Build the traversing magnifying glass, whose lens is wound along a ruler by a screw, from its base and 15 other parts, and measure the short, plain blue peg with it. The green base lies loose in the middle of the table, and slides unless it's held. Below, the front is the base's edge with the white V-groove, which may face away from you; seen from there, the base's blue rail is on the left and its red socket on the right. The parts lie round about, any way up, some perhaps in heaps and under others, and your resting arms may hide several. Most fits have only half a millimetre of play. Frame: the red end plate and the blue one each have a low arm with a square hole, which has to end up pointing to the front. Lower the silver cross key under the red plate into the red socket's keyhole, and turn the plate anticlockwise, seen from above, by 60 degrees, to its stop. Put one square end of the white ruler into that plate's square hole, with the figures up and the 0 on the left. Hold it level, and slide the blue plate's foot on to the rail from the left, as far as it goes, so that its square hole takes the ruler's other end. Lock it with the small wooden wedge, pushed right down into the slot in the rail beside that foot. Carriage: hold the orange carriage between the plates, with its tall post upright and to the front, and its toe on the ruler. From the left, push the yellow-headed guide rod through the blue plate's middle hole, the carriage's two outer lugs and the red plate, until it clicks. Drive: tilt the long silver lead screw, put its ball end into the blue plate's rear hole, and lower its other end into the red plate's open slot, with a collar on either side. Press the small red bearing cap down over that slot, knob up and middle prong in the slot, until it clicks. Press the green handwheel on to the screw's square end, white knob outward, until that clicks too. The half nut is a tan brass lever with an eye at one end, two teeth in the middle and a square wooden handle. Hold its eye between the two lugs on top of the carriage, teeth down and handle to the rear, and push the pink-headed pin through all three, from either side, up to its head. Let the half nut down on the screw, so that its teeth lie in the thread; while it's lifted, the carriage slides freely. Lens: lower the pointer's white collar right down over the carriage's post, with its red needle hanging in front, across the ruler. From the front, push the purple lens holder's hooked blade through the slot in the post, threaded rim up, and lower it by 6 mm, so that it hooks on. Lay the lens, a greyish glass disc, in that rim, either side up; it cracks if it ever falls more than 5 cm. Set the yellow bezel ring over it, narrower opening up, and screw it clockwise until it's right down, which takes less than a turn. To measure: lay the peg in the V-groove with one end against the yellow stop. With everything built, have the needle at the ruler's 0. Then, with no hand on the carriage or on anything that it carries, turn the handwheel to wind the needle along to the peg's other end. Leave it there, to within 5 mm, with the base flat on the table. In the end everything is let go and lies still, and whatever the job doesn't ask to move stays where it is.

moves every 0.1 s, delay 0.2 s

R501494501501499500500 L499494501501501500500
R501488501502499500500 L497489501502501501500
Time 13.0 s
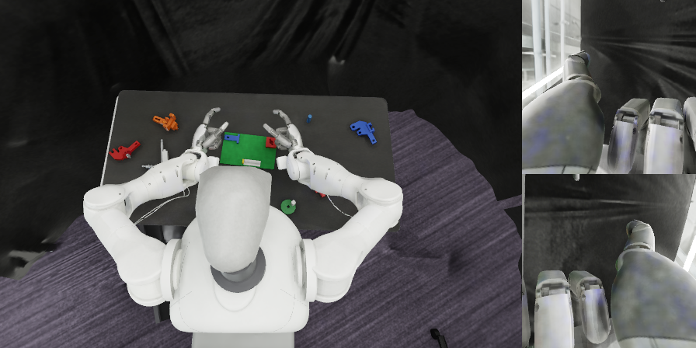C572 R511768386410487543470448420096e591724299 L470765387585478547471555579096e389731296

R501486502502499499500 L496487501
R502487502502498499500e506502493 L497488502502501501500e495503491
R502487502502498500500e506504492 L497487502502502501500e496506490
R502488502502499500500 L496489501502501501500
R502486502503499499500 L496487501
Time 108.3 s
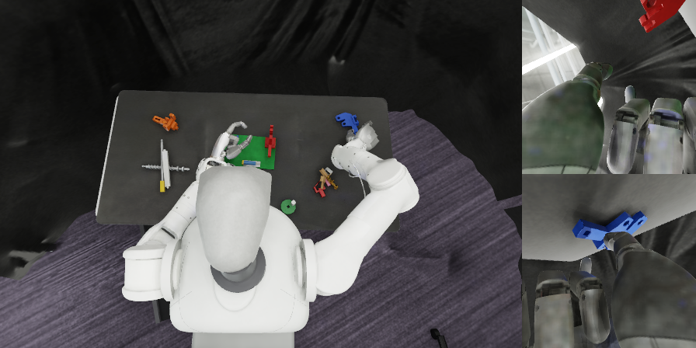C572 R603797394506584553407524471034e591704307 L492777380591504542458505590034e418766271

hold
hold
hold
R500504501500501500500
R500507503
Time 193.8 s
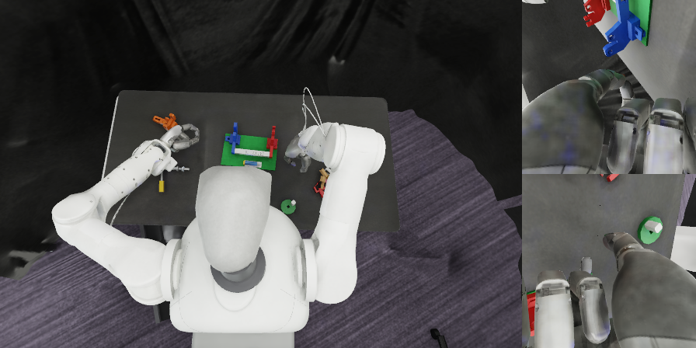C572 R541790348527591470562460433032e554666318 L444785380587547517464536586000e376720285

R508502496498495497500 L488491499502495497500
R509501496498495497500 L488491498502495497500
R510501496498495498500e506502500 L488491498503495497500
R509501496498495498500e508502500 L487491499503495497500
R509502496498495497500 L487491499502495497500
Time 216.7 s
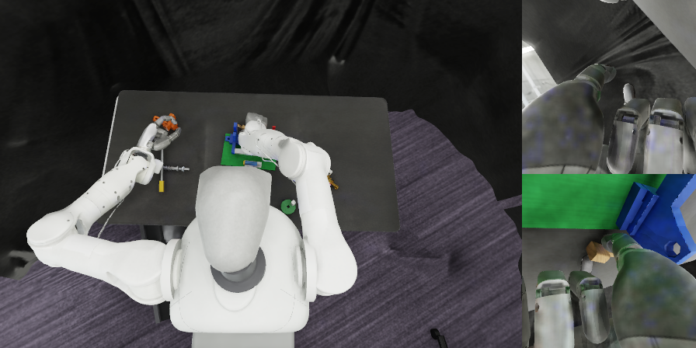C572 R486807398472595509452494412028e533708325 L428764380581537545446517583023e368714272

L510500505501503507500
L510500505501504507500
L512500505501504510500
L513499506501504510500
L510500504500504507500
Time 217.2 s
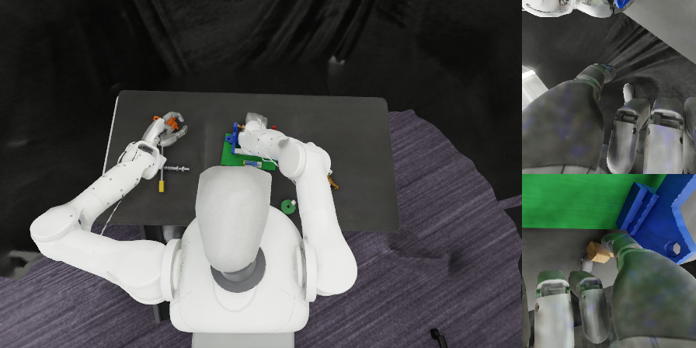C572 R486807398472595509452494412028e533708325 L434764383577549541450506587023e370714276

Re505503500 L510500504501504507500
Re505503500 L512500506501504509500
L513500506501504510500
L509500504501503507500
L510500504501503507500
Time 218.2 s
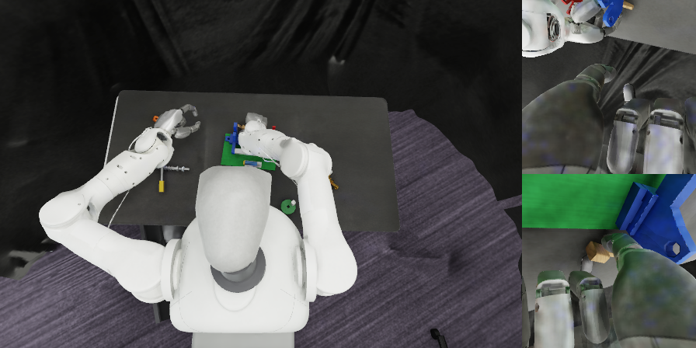C572 R486807398472595509452494412028e534708325 L446765388563570534464488593023e374713285

L513499506501505510500
L510500504501504508500
L510500505501503508500
L512500506501504509500
L513499506501504510500
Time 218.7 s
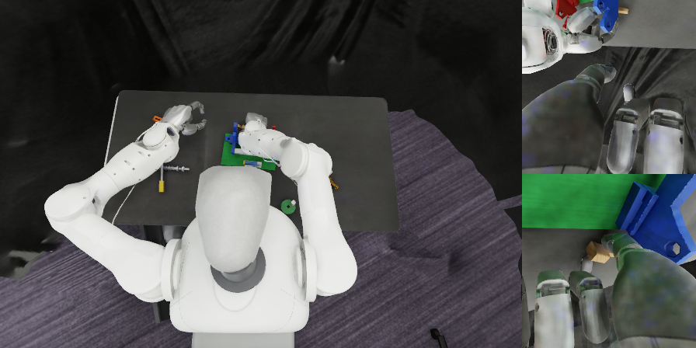C572 R486807398472595509452494412028e535708325 L452765390554578531473480594023e377712290

L509500504501503507500
R501494499 L509500503501503506500
R502488499 L509500504501503507500
R503486501 L510499504501503507500
R503486500 L509500504501503507500
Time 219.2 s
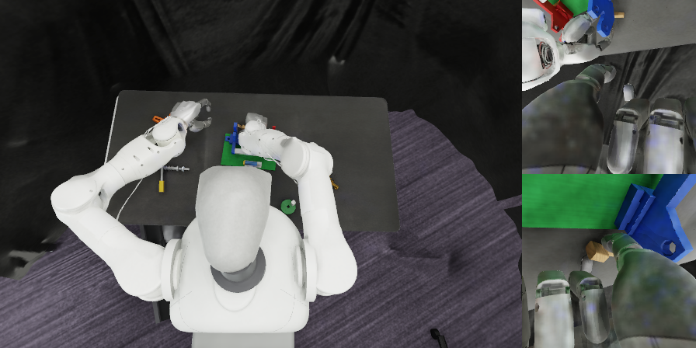C572 R486806398472595509453494412028e535707325 L457765392543585530482475595023e380711296

R503488500 L508500504500503507500
R503488500 L507500503500502505500
R504487499 L506500503501502504500
R505486499 L506501502501502505500
R505486499 L506500502500502505500
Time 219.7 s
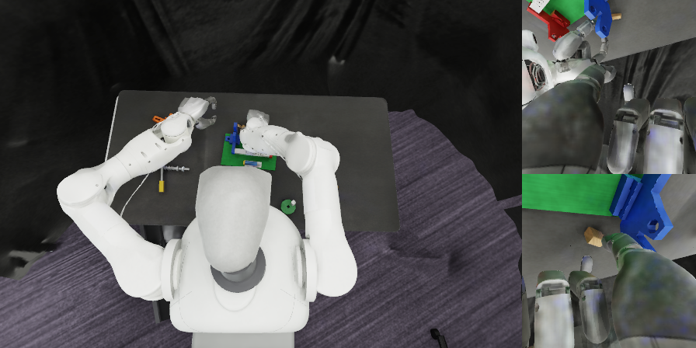C572 R488799397472595509453494412028e538700326 L461765394535589530490472595023e384710300

R504486500 L506500503500502504500
R504486500 L506500503501502504500
R504487499 L506500502501502505500
R504489499e499485499 L505500502500502504500
R507491499501501503500e502485499 L505500503500502504500
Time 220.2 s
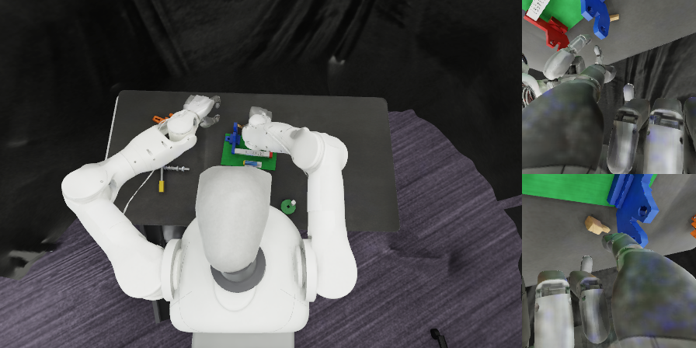C572 R490792397472595509453494412028e542693326 L464765395529591530496470595023e387709303

R509491498501500504500 L506500503501502505500
R512491497501501504500 L507500503501502505500
R511491497501502504500 L507500503500502505500
R511492498501501504500 L507500503500502505500
R511492498502501505500 L506500502501503505500
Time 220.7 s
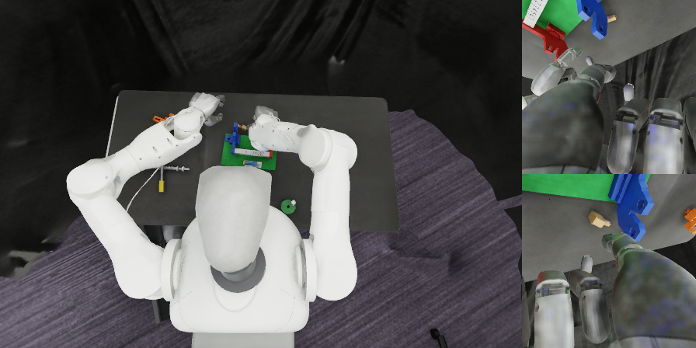C572 R494787395467594511452493413028e546687325 L467765396522593530502469595023e390708306

R511492498502501504500 L506500502501503505500
R512493497501501505500e508490497 L507500503501502505500
R513495497501502506500e509491497 L508500503501502506500
R513495497502502505500 L507500503500502506500
R513496497502502505500 L507499503500503505500
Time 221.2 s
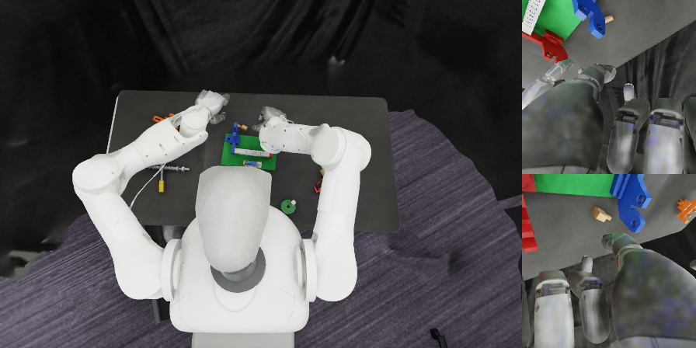C572 R500783393459590514451491414028e553683324 L470765398514594531509468594023e394706309

R513496497502502505500 L507500503501503505500
R513495497501501506500 L507500503501502506500
R509496499501501504500 L505500502500501504500
R509497498501501503500 L506500502501502504500
R511496497502501505500 L506500503501503505500
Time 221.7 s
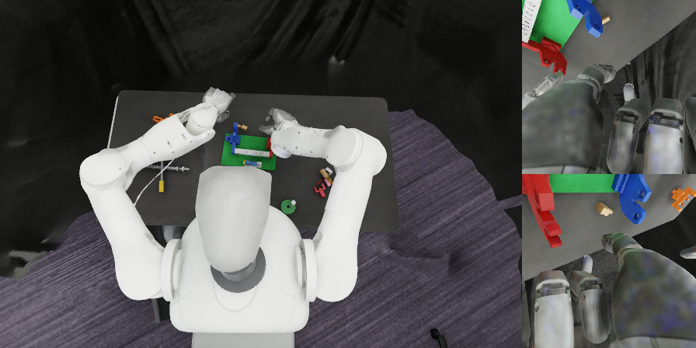C572 R507781391451585518449489415028e562681322 L474765399506595532516468593023e398704312

R513496497502502506500 L508500503500503505500
R513496496501502505500 L507500503500502505500
R513496497501502505500 L508500503501502506500
R514495497502502506500 L508500503501503506500
R509497498502501504500 L505500502500502504500
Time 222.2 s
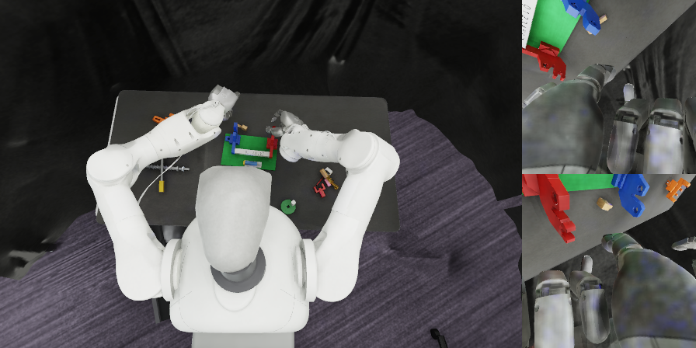C572 R513779389444580521448486416028e570682319 L477765401499594533523468592023e403703315

R509497498501501503500 L504501501500501504500
R511496497501501505500 L506503501501502505500
R513496497502502506500 L507503502501503505500
R513496496502502506500 L506503502500502505500
R513496497501502505500 L507503502501502506500
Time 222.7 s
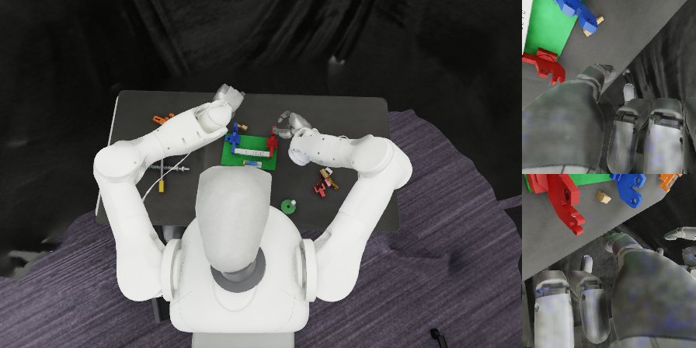C572 R519777388438574525447484417028e578683315 L480766402492593535529469591023e407702317

R513496497501501505500 L507503502501502506500
R509497497501501504500 L504501501500502504500
R509497497501501504500 L504504500500502504500
R511496497502501505500 L504509499500501505500
R514496497502502505500 L505510498500501506500
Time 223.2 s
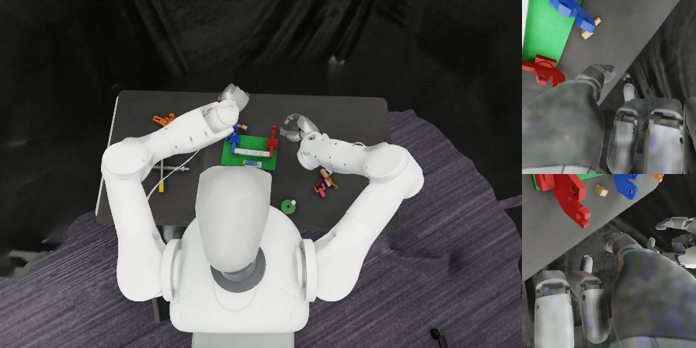C572 R525775386432568529447481418028e586685311 L482767403484592536535471589023e412701319

R514496497501502505500 L504510499501502506500
R513496497501502506500 L505510499501502506500e508508502
R513496496502502506500 L505510499500501506500
R509497497501501504500 L504507499500501504500
R509497498501501504500 L503508498500501504500
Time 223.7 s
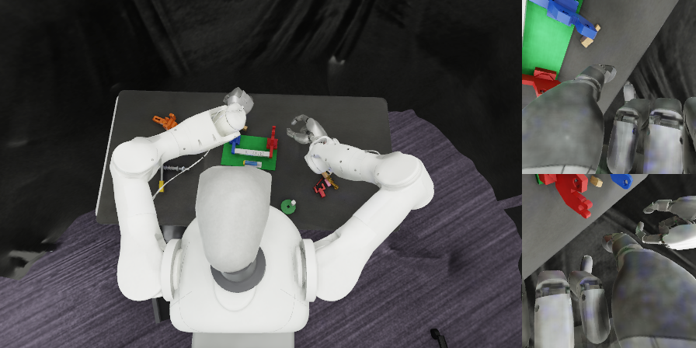C572 R532772384427560533446479418028e593687305 L484772402475589538540474588023e417703321

R511496497502501505500 L502512497500501505500
R513497496501502505500 L503514497501501506500
R513496496501502505500 L503514497501501506500
R513496496502502506500 L504514497500501506500
R513496497502502506500 L504514497500501506500
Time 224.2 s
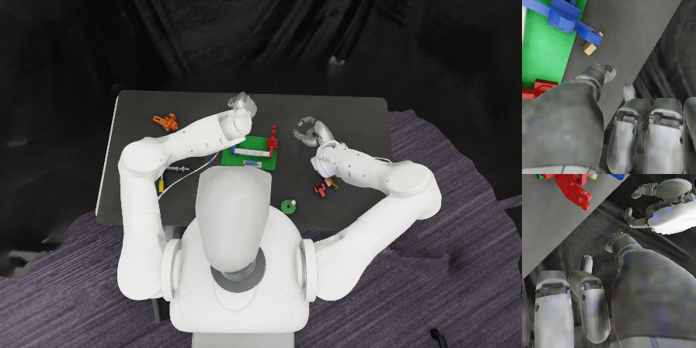C572 R538771382423552536446476419028e598689300 L486778401468586539544477587023e422705322

R509497498501501503500 L503509498500501504500
R509497498501501503500 L502509498500501504500
R511496497501501505500 L503512497500501505500e507513500
R513496496501502506500 L504514497500501506500e508515499
R513496497502502506500e510508486 L503514497500501506500
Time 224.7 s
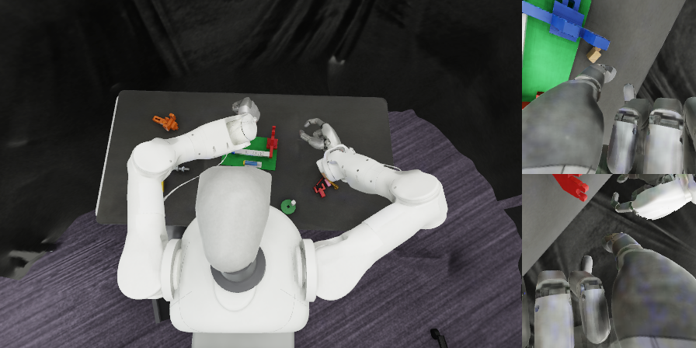C572 R543769380420545539446474420028e602691294 L487784400460583540547481586023e427708322

R512497497501501505500 L504513497500502505500
R512497497501501504500 L503512497500501505500
R510497498502501504500 L503510497500501505500
R509497498501502504500 L503509498501501504500
R508497498501502503500 L502508498500501503500e504512498
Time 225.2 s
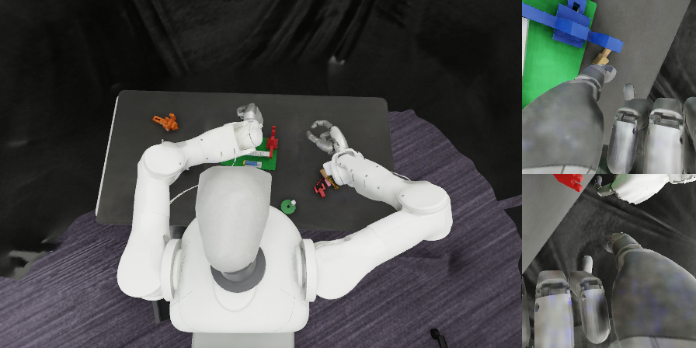C572 R550767378417536542447471420028e606694288 L488791399453578542551485585023e431713322

R507497498501501503500 L502508498500501503500e503513497
R506498498e505507490 L501508498500500503500
R506498498501501502500e505507490 L502506498500500503500
R506499498500501503500 L502505499
R505499499 L502505499500501502500
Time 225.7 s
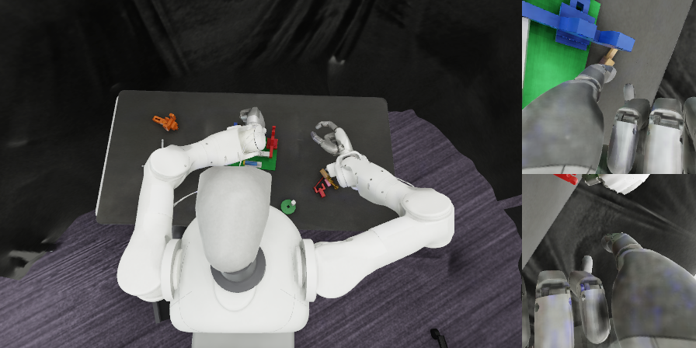C572 R554765377416531545447470421028e608695284 L489795398449575543553488584023e434717321

R505499499501501502500 L501505499e501510497
R504498499 L501504498500500502500e500511497
R503499499501500501500 L500505498
R503499500500500502500 L502504499500501502500
R503499500e503505494 L501503499
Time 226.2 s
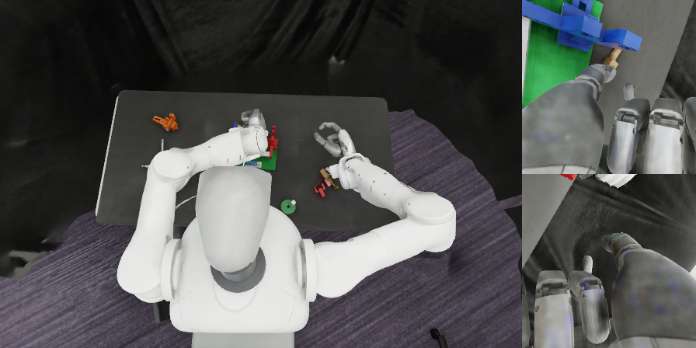C572 R556765376415527546447469421028e609696282 L489797397447573543553489584023e436720320

R503499499501501501500e503506493 L501503499
R504500498 L501503499500500501500
R503499499500500501500 L501503499
R503498500500500502500 L501504499500500502500
R503498500 L501504500
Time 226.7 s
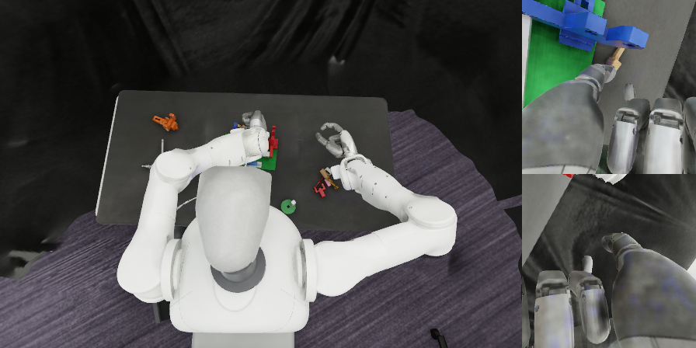C572 R558764375415525547447468421028e610698280 L490799397445571544554490584023e437721320

R503499499501501501500 L502503499500501502500
R503499499 L501503499
R503499499500500501500 L501503499
L501502499
Re501504497
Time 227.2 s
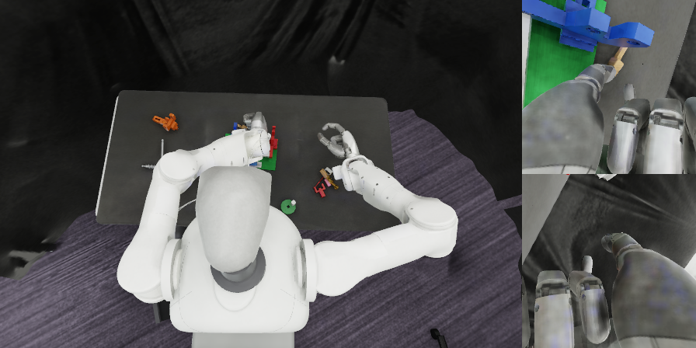C572 R559764375415523547447468421028e610698279 L490800397444570544555492583023e439722320

Re501504497
hold
hold
hold
hold
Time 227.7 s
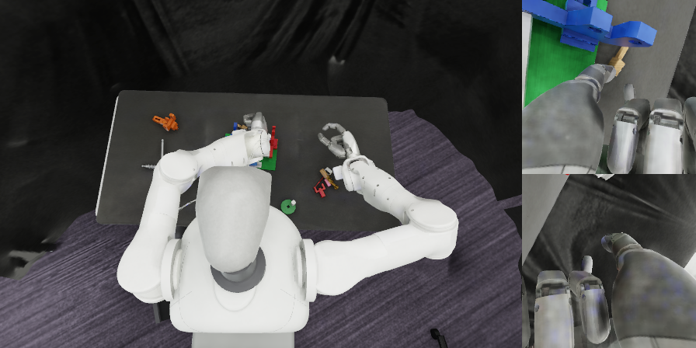C572 R559764375415523547448467421028e611699278 L490800397444570544555492583024e439722320

hold
hold
L498503501
L497506502500500501500
L498507502
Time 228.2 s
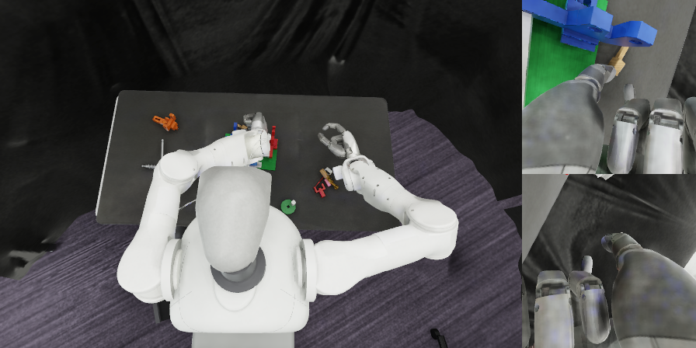C572 R559763375415523547448467421028e611699278 L490801397444570544555492583024e439722320

L499506501
L498505501500501500500
L499503500
L498503500
L498504501
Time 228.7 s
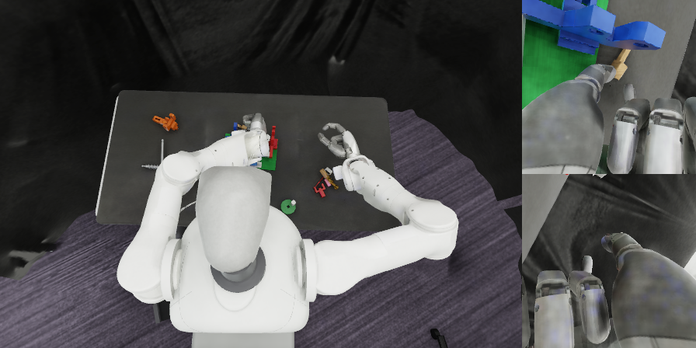C572 R559763375415523547448467421028e611699277 L489804397443569545556492583024e440724319

L498504502
L499503501
L499503500500501501500
L499503500
L499503501
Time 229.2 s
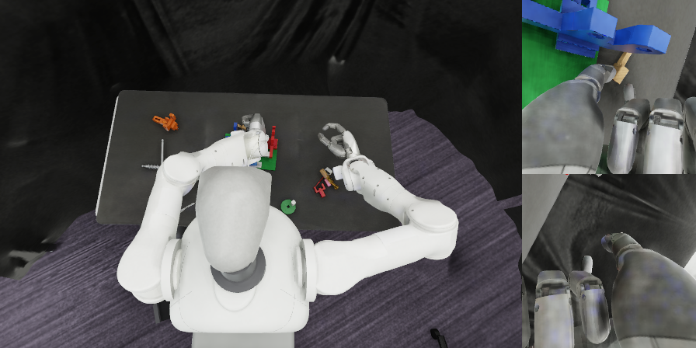C572 R559763375415523547448467421028e611699277 L488805398443569545556492582024e441724319

L498503501
L498504501
L499502500
L500502500
L499503501
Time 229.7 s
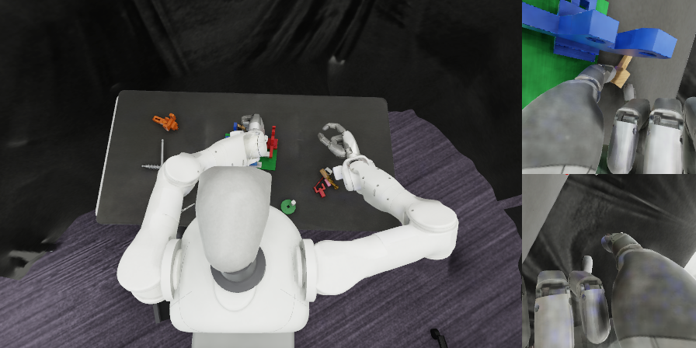C572 R559763375415523547448467421028e611699277 L487807398443569545557492582024e441725318

L499502500
L499502500
L499503501
L499502501
hold
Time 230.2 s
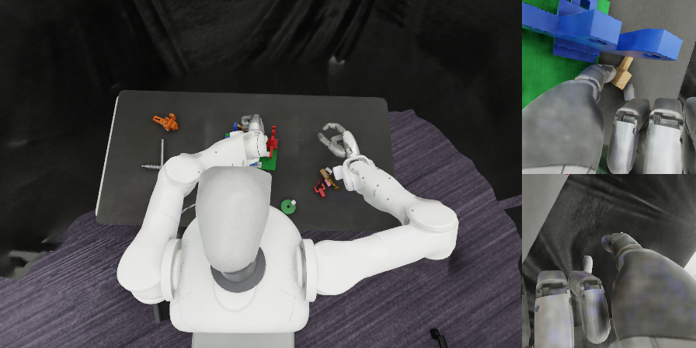C572 R559763375415523547448467421028e611699277 L487808399443569545556492582024e442726318

hold
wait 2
L500500500500500500475
L500500500500500500475
L500500500500500500489
L500500500500500500489
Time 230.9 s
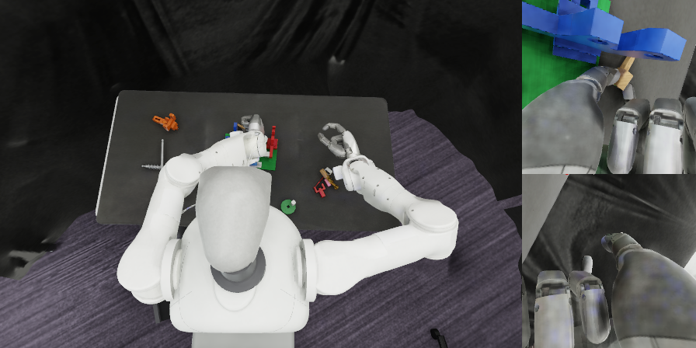C572 R559763375415523547448467421028e611699277 L487808399443569545557492582013e442726318

L500500500500500500489
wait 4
L500494500
L500488500
L499486500
L499486500
L499490500
L499490500499499499490
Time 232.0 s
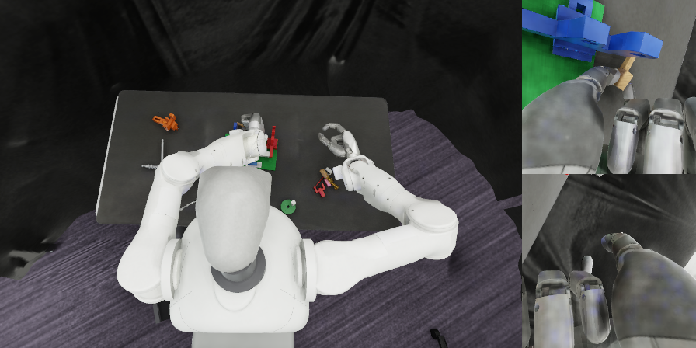C572 R559763375415523547448467421028e611699277 L487804399443569546557493582013e439723319

L499488499499499497490
L498486499499499496490
L497486499499499496490
L497486500499499496490
L497486500498499497490
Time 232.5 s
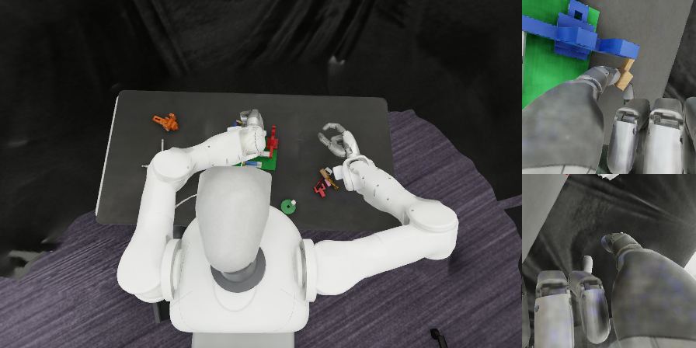C572 R559763375415523547448467421028e611699277 L487797398446572544556491583013e435719321

Re501505496 L497486499498499497490
Re501506496 L498488499499499497490
L498488499499499496490
L498487498499499495490
L497486499498499495490
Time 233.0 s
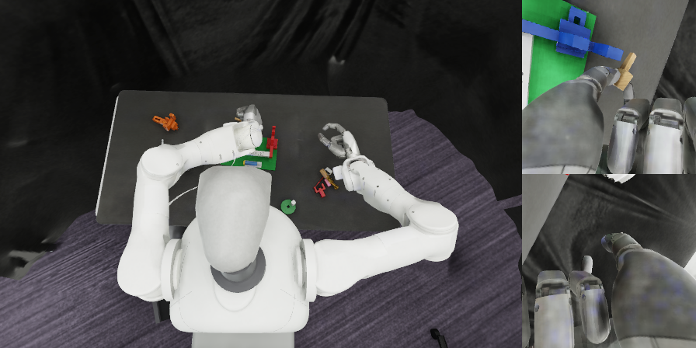C572 R559764375415523547448467421028e611700276 L486790398450576541554490584013e429716321

L497486499498499495490
L497486499498498496490e488499498
L497486499498498496490e488500497
L497489498499499496490
L495489497498498492490
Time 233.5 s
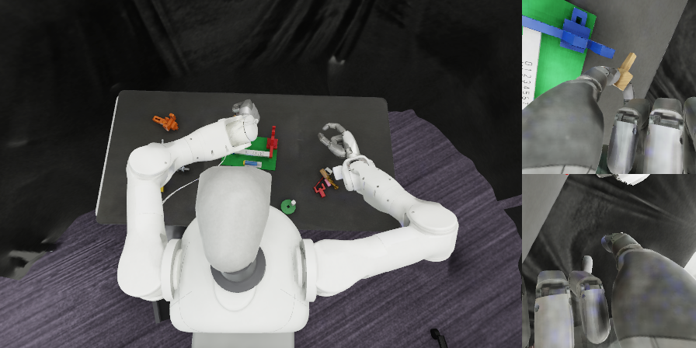C572 R559763375415523547448467421028e611700276 L485783397456582537551489585013e422713321

L494488496496497488490
L494490497496498489490
L494494497495497487490
L493496496494496484490
L491496495494496483490
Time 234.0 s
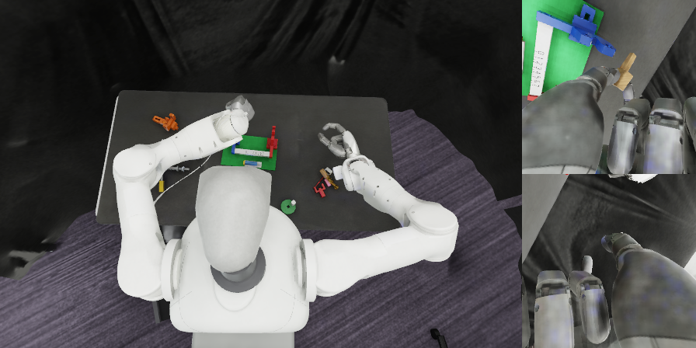C572 R559763375415523547448467421028e611700276 L483777395470591530546486588013e414713319

L491496494494496483490
R494501501 L494498496496497489490
R488502501501500501500e499507503 L497499498498499495490
R485502500e498508503 L499499498499500496490
R486503499500499500500 L498499498498499495490
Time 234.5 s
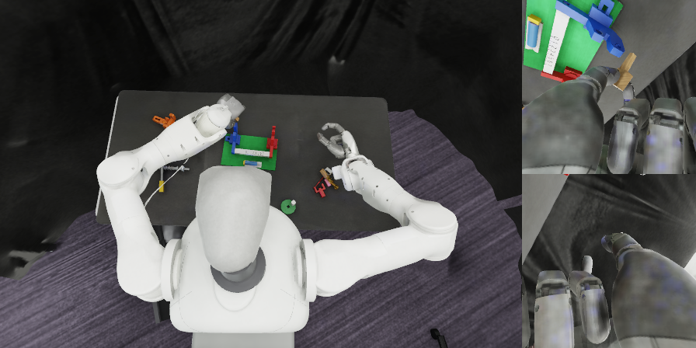C572 R558764375415522547448468421028e611701277 L480775393493598519536484592013e404715314

R485501500501498500500 L498500498498499495490
R486501501 L498500499499499496490
R486501501 L498499499498499496490
R487501500501499501500 L498499498498499496490
R487502500 L498499498499499496490
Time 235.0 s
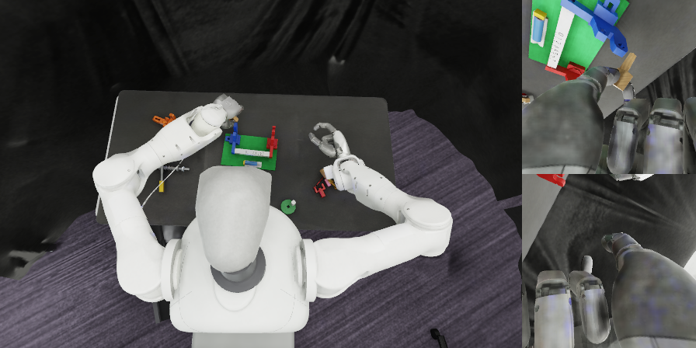C572 R550765375414521546449468420028e610703280 L479775392500599517534484593013e402716313

R487502501 L498499499498499495490
R485501501 L498499499498499495490
R485501500501499501500 L498499498499499496490
R486502500e497509503 L498500498498499496490
R486502500e497510502 L498500499498499495490
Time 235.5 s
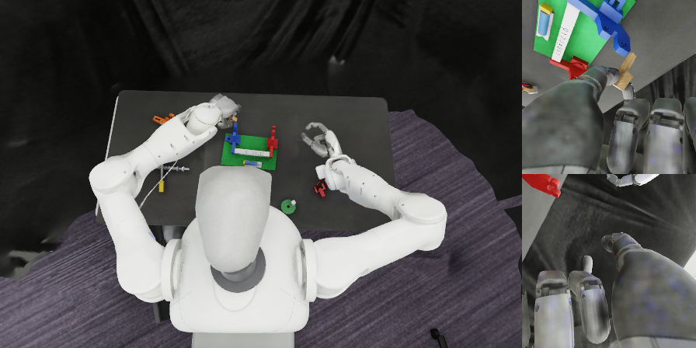C572 R543765376413520545451469419028e608705283 L478774392508599514531485594013e399717311

R486502500501499500500 L498499499499499495490
R487501500 L498499498499499496490
R488501500 L499499498498499496490
R486502500501499501500 L499499498498499496490
R485502501 L498499499498499496490
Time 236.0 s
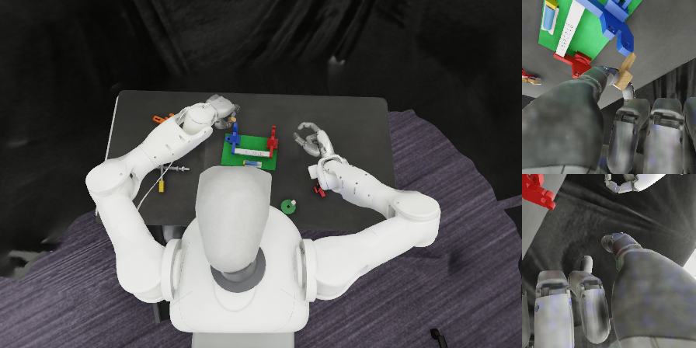C572 R536766376412519544452470418028e606708286 L477774391516598511528485595013e397718309

R486501501 L498499499498499495490
R486501500500499500500 L498499498499499495490
R486502500e496511502 L498500498499499496490
R486502501501499501500e496512501 L498500498498499496490
R488502500 L498499499498499496490
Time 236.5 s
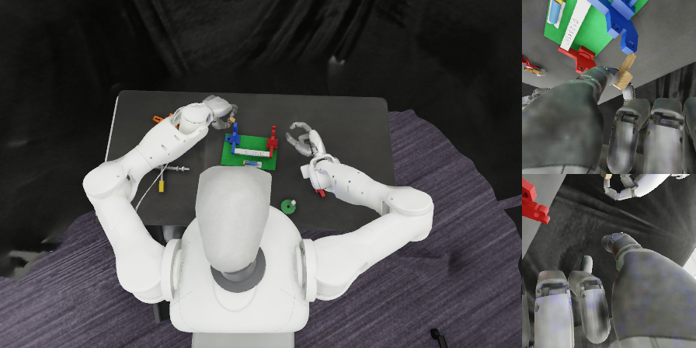C572 R529767376411518543454470417028e604711290 L476773390523597508525486596013e395719308

R487501500 L498499499498499496490
R486502500501499500500 L498499498498499495490
R485502500 L498499498499499495490
R486501500 L498499499499499496490
R486501501501499501500 L498499499498499496490
